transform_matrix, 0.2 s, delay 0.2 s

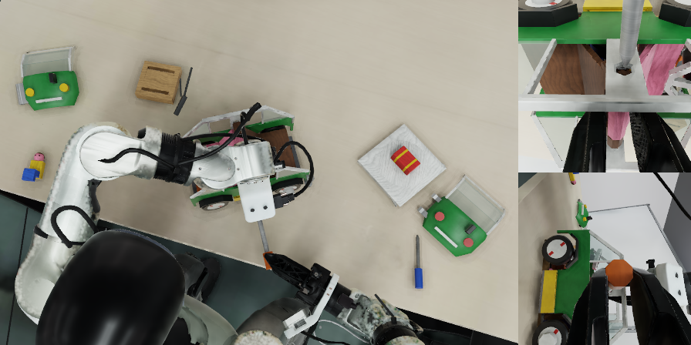R 165 -104 120, 17 99 -1, 0 1 100, 16. L 296 -10 125, 25 15 -96, -56 83 -2, 16. Camera 55 -128 928, 28 11 -95, 36 -93 0
right matrix: -0.985 0.003 0.172 0.165 0.172 0.007 0.985 -0.104 0.002 1.000 -0.008 0.120; gripper: 0.016
left matrix: -0.790 -0.558 0.254 0.296 -0.537 0.830 0.153 -0.010 -0.296 -0.015 -0.955 0.125; gripper: 0.016

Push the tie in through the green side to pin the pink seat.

right matrix: -0.985 -0.004 0.173 0.178 0.173 0.003 0.985 -0.096 -0.005 1.000 -0.002 0.120; gripper: 0.000
left matrix: -0.790 -0.559 0.252 0.296 -0.538 0.829 0.153 -0.010 -0.295 -0.015 -0.955 0.125; gripper: 0.000
